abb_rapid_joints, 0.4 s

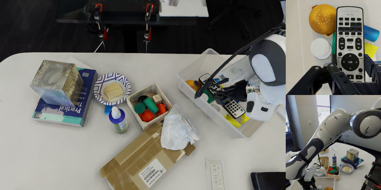R joints 35 69 -1 -66 2 109 0, 498 359 74, -39 -24 -89, -54 84 1, 49. Camera 810 64 687, -45 0 -89, 1 100 0
MoveAbsJ [35.2,69.5,-0.5,-66.1,2.1,109.2,-0.2], vmax, fine, tool0;
g_MoveTo 48.8;

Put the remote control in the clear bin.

MoveAbsJ [36.3,70.7,-0.5,-66.6,3.1,111.4,1.6], vmax, fine, tool0;
g_MoveTo 8.4;
